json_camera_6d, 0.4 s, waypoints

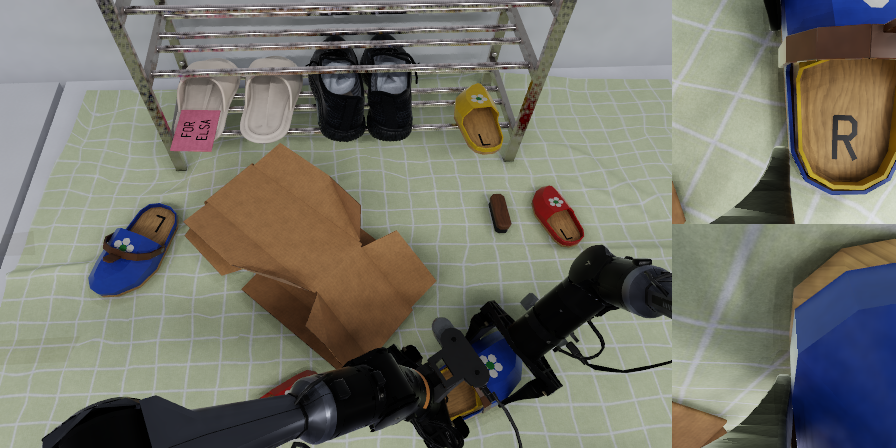R 222 219 753, -54 69 49, 49 72 -49, 87. L 134 240 700, 40 34 85, 47 72 -51, 79. Camera 777, 0 -54 -84
{"right": {"position": [0.222, 0.219, 0.753], "rotation": [0.688, 0.024, 0.725, 0.489, 0.724, -0.487], "gripper": 0.087}, "left": {"position": [0.134, 0.240, 0.700], "rotation": [0.787, -0.603, -0.128, 0.470, 0.721, -0.509], "gripper": 0.079}}

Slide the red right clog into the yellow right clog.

{"right": {"position": [0.223, 0.220, 0.756], "rotation": [0.698, 0.021, 0.716, 0.486, 0.720, -0.495], "gripper": 0.046}, "left": {"position": [0.114, 0.241, 0.680], "rotation": [0.656, -0.678, -0.332, 0.469, 0.710, -0.525], "gripper": 0.080}}
